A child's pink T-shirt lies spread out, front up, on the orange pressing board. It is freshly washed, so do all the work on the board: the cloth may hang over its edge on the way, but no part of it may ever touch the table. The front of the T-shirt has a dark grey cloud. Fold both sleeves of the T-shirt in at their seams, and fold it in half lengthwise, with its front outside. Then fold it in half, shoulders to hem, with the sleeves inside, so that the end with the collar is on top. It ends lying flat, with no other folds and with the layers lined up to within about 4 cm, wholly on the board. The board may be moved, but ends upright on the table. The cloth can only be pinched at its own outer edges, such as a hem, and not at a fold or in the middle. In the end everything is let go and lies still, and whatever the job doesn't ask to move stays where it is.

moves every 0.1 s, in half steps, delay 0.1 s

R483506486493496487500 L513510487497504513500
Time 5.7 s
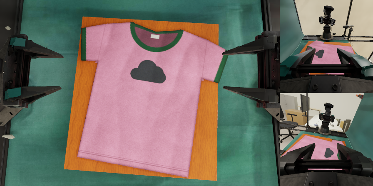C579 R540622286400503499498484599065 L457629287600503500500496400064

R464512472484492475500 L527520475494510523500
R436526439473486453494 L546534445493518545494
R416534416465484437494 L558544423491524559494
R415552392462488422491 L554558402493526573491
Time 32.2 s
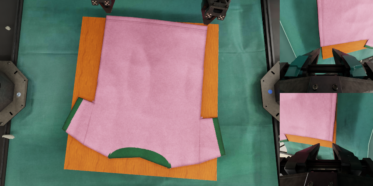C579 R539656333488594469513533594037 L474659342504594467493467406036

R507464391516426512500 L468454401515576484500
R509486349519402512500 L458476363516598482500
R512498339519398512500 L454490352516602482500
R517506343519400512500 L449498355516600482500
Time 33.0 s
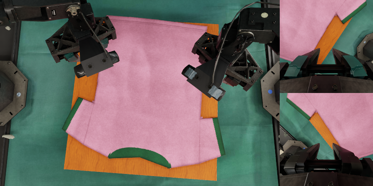C579 R544656283504599485417512554038 L460658299492599486406488467036

R519532347515408510500 L447530364514594486500
R517540358514414508500 L452538373511588486500
R516550373514418508500 L455546386511582489500
R511544405511438506500 L466540414509562492500
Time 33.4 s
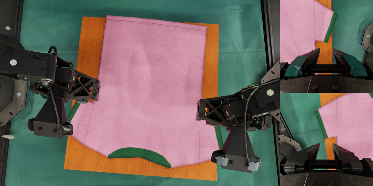C579 R548663257503600496400503504038 L453665277496600497402497521036

R509534431508454503500 L474530439506546492500
R504518465504476501500 L485516470504524495500
R501508486503490500500 L491506488501512498500
R499500494 L495500496
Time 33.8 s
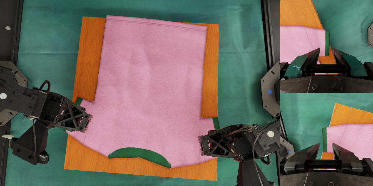C579 R550667249502600500401502485038 L451669269499600501408498540036

R501498496 L497498498
R499498494 L495498496
R499498494 L495498496
R498496496
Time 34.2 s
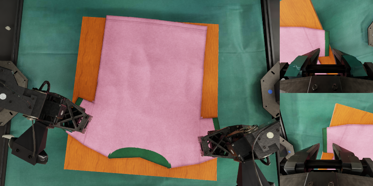C579 R550667249502600500401502485038 L450669269499600501408499540036

R500498497
R500496497
R500498497
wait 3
R504514508 L499514502
R508528516 L498528503
R508538516 L498536503
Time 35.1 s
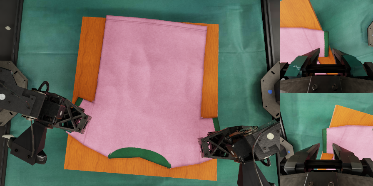C579 R550668248502600500401502483038 L450670269499600501409499541036

R506540512 L499540502
R504532511 L500532503
R504524511 L500522503
R504516511501502498489 L499512502502500501489
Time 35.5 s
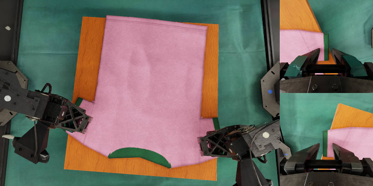C579 R550673249501600499402501483038 L450675269500600500409500541036

R505510509501502498489 L499510502502500501489
R507510511502502497467 L498508503500500503467
R507508511502502497472 L496508505502500504473
R507506511502502497485 L498504506502500504484
